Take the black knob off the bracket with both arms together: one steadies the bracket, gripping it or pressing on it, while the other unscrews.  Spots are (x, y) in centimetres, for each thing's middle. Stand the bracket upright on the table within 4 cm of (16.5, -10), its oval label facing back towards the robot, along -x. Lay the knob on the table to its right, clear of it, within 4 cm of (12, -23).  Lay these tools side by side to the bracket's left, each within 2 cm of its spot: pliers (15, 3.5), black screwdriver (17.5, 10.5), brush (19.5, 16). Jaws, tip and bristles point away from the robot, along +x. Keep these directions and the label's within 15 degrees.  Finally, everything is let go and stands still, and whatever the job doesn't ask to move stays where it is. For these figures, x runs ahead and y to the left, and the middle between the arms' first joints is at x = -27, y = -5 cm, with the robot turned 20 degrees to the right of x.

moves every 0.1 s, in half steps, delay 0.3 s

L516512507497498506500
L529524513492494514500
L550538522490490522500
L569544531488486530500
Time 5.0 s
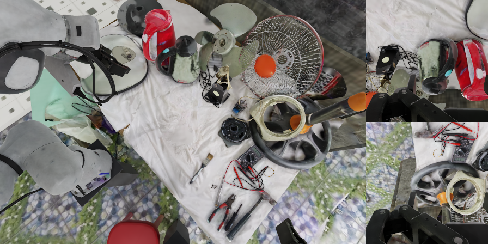C572 R571624217533587536430497572089e454580122 L449624337532589532429500571089e356577222

L580546539491486533500
L586548545495486535500
L584548548501486534500
L580546551507484533500
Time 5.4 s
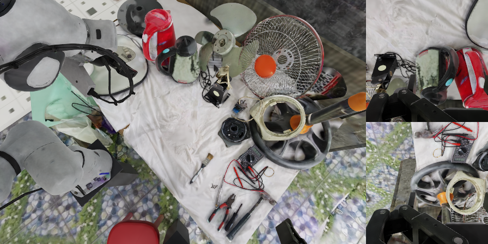C572 R571624217533587536430497572089e454580122 L455631338521593529426496567089e364569228

L577544548513484530500
L576542546517486529500
L577542541522488526500
L579542540525490523500
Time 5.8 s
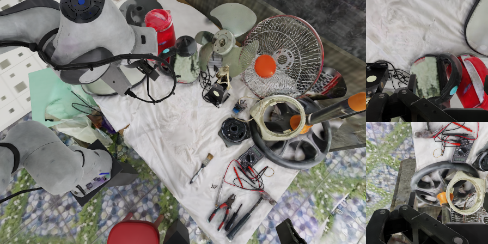C572 R571624217533587536430497572089e454580122 L467640342504595530423484562089e380558239

L581542536529492518500
L582542533530492515500
L584542530532494511500
L588542528533496509500
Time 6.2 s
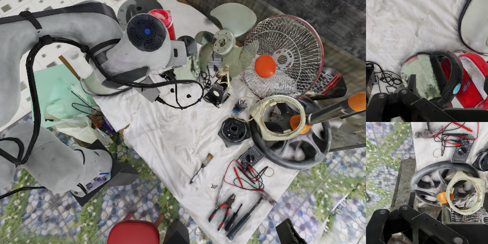C572 R571624217533587536430497572089e454580122 L478648345490591541423467555089e394554248

L590542524533500504500
L593544520531500501500
L591544517529502497500
L591544514528504496500
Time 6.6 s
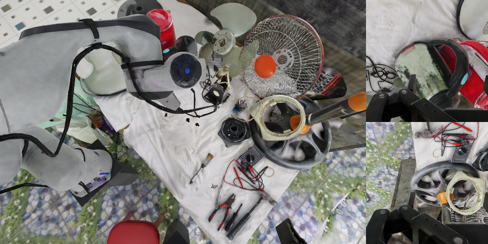C572 R571624217533587536430497572089e454580122 L489655347484582555424454546089e405553257

L591542509523506489500
L591542505521508485500
L591540501515512478500
L594540494510516473500
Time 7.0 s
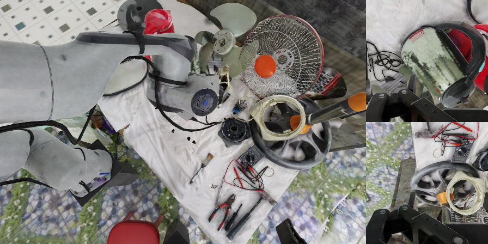C572 R571624217533587536430497572089e454580122 L501663347488573567424449542089e414554268

L594538487500520465500
L589534483496522461500
L566522490495516471500
L552518490490516471500
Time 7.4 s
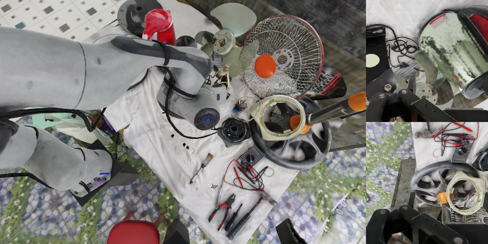C572 R571624217533587536430497572089e454580122 L514670346502570571422457545089e420556275

L546516492488516472500
L543514494487514473500
L534516494486514476500
L528514493484512477500
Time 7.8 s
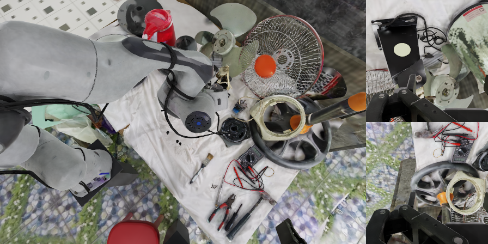C572 R571624217533587536430497572089e454580122 L523674342519572566420472554089e421557279

L526512494485512479500
L525510495487510482500
L520506498492508486500
L522506499492508486500
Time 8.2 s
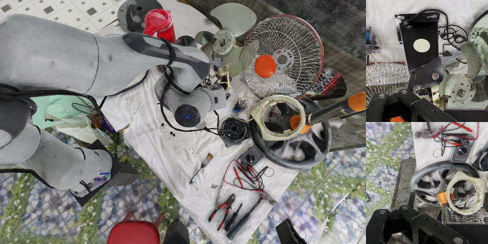C572 R571624217533587536430497572089e454580122 L527676341532574559421486560089e421557282

L526504497491510484500
L527504498488510484500
L522502501491508489500
L517502506495504491500
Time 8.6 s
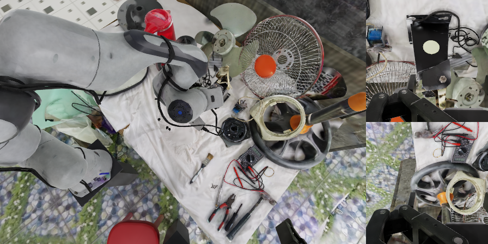C572 R571624217533587536430497572089e454580122 L529678339539575554423494564089e421558284

L513500506497502495500
L512498505
L511496503
L511494503
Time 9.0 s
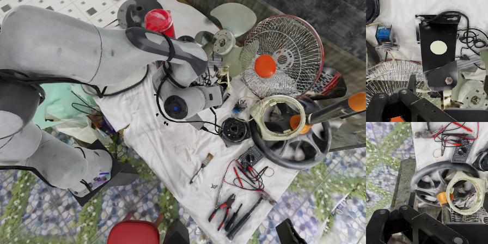C572 R571624217533587536430497572089e454580122 L530679339542575551424499565089e422559286

L509496504
L505498504
hold
hold
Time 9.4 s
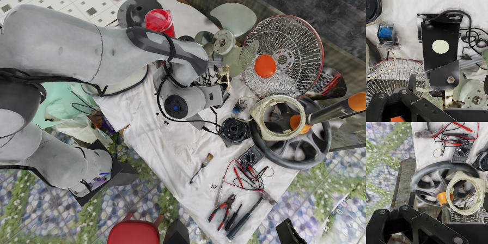C572 R571624217533587536430497572089e454580122 L531678339543575550424500565089e422559286

hold
hold
hold
hold
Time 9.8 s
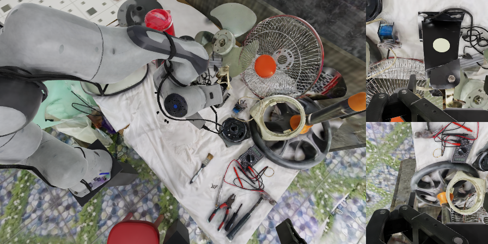C572 R571624217533587536430497572089e454580122 L532678340544575550425500566089e422559287

R494504510501506509462 L508514507
R489508520502514520462 L515530514
R479512535505522532464 L524548525
R474512547505526541481 L531562533501496502500
R474510555506528545500 L536568534
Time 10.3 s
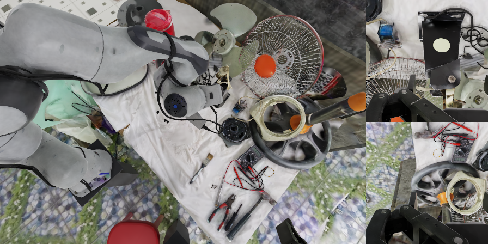C572 R570625218532588535432495573069e454578123 L532679340545575550425501566089e423560289

R474508559504530546500 L540568532
R475510561503530549500 L539556528
R475510561501530550500 L536544526
R474510559500530548500 L533532525
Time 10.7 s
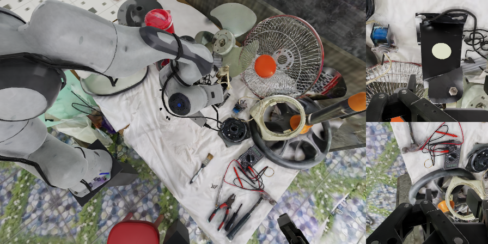C572 R566628223519592535446480582051e458573127 L535687345544575550424501565089e427564296

R476510558499530549500 L531524526
R474512559498530548500 L527518523
R474512559498530548500 L525516523
R477514560496530549500 L523510519
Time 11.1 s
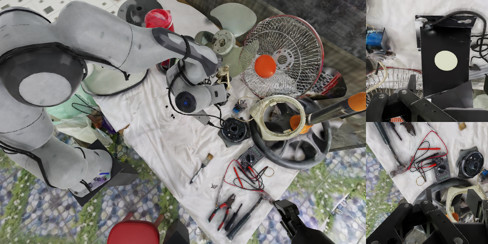C572 R563632230503594534466469589051e466565134 L539694349544576549424501565089e431570303

R477514560496532549500 L522508517
R477514560493532548500 L516504512
R477516560491530549500 L512502505506500503500
R477516560490530547500 L507500500506500503500
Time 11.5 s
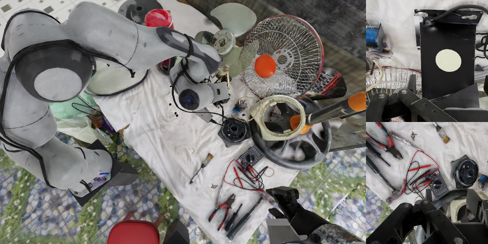C572 R559635237486593533489465593051e474559141 L542696352544575549424503564089e433573305

R479516559490530547500 L504500500506500503500
R479518559489530548500 L504498500505500504500
R477518560489528548500
R477520560487528549500 L503500501504500502460
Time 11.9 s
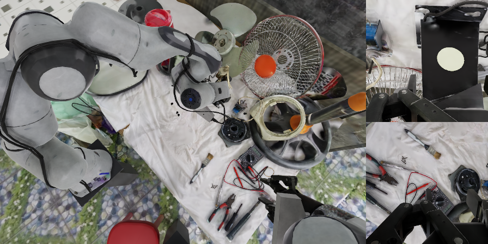C572 R556640244471590533512470595051e483555149 L543696352544575549423503564089e434574306

R477520560486528547500 L503502501502500503460
R479522559484528548500 L500502500501500502460
R479522559483526547500 L498502501501500502460
R477522560482526548500 L498502501499500503460
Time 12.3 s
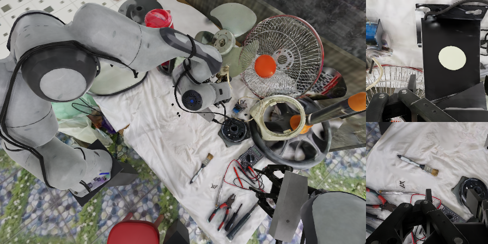C572 R552644251455583533532481593051e492553157 L544696352543574551423501564073e434574306

R478524561482526548500 L498502501499500503460
R478524561482526548500 L498502501499500503460
R478526561480524549500
R475528561479522547500 L497484499
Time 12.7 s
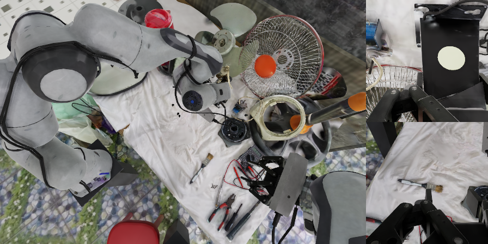C572 R548650258442574533548499588051e501552166 L544696353543574551423501564071e434574306

R475528561477522548500 L497466499
R474530563477522548500 L485450490500508500490
R473530564477520548500 L475436480501518497490
R472532563474518547500 L453436463501530497490
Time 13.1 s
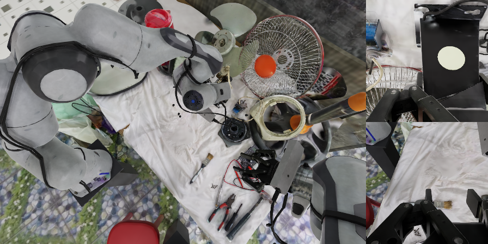C572 R544655265430563533556520580051e510554175 L544696353542575551423500564071e434573305

R470532564474518547500 L432436451502540496490
R469534566474516547500 L418440446504548495490
R469534566474516547500 L410442444503548494490
R467536566473514548500 L411446438503546494490
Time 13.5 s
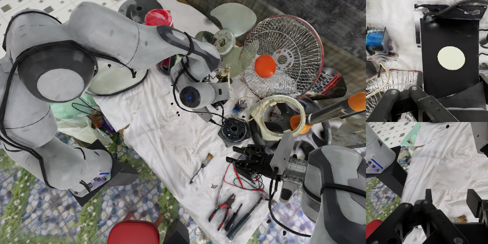C572 R539662272420550534557543570051e519558185 L541694348548577543433500574071e431572305

R467538566473514548500 L414448436501546495490
R465538567473512548500 L416452435502546496490
R463540568473512548500 L415458438502546496490
R461540569471510549500 L415466441501546497490e380498533
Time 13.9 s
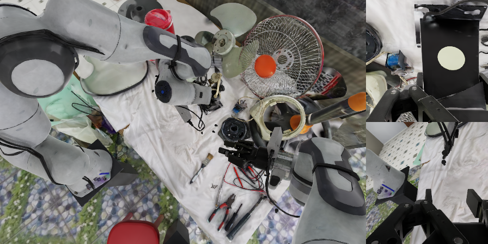C572 R533668280413535535549565558051e528564195 L530693340559576528456501590071e422568306

R460542570470508548500 L417474442499546498490
R458542571470508548500 L425482442499550498490
R456544572472506547500 L431484441498552497490
R462536562476506542500 L435484436497554495490
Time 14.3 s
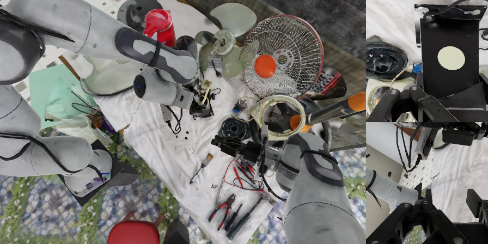C572 R527675289409519537535583544051e535573205 L517689330564576514479499598071e408568310

R469530555480504537500 L436480431496554493490
R484514537488502523500 L436478426496554493490
R496500525495502515500 L435476424496554493490
R504490519498502508500 L453476439497540495490
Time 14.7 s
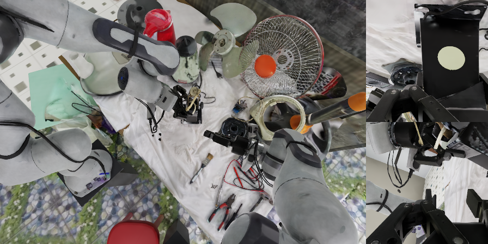C572 R519683297408505538517593531051e540582212 L506690323564576498505499600071e395572317

R504482514 L456480445495536496490
R503482512 L457484446496534498490
R502484511 L464486454497528499490
R502488508 L471500466497520499490
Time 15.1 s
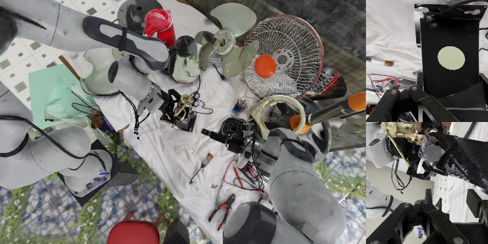C572 R519685298407501538513595529051e542587215 L498690316564575483526499596071e388576321

R500492504 L480508474495514499490
L484508477495510499490e501506506
L492508479493508500490e504508507
L498504480492506498490
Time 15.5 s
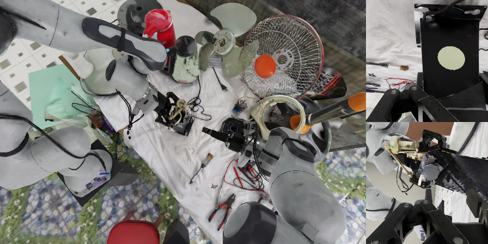C572 R519683300408499539512595529051e542587215 L494691313562576478536498593071e387577322

L502496480492504498490
L510490481494502497490e507500500
L509494483495502499490e512498500
L508500486495502499490
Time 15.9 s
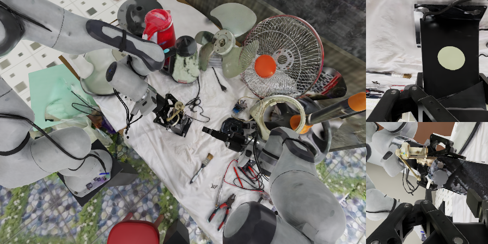C572 R519683300408499539511595529051e542587215 L493695313561576477538498593071e388579323

L505502488
L504502486
L504502486
L504502486e511498498
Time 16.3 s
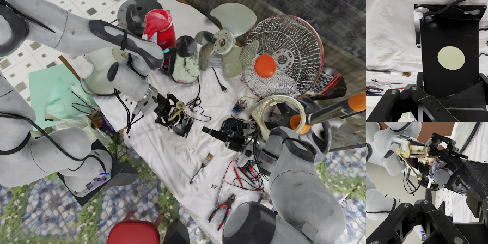C572 R519683300408499538511595529051e542587215 L494696313562575476538499593071e388580324

L502502487e509498499
L499502487
L494500485
L494500485
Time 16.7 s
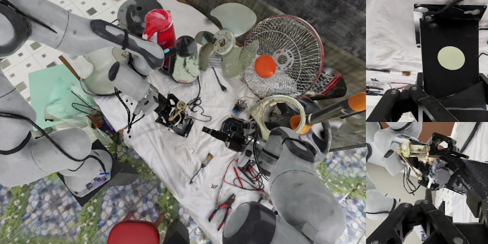C572 R519683300408499539511595529051e542587215 L496696313562574475538499592071e389580325

L492500486
L492500486
L493500488
L493500488
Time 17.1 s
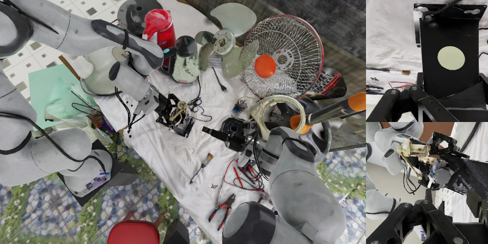C572 R519683300408500538512595529051e542586215 L496696313562574475538499592071e389580325

L492500491
L492500491
L493500492
L492500493
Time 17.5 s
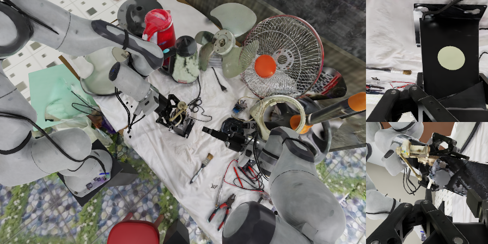C572 R519683300408500538512595529051e542586215 L496696313562574474539499592071e389580325

L492500493
L492500493
L493500495
L494500497
L495500499
L496500500
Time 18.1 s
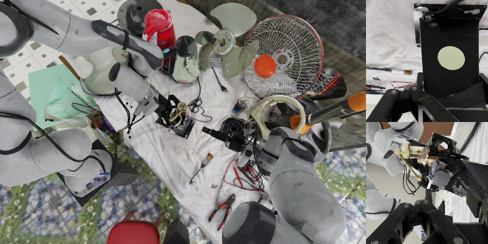C572 R519683300408500538511595529051e542586215 L495696312562574474539499592071e390580325

hold
hold
hold
L498500504
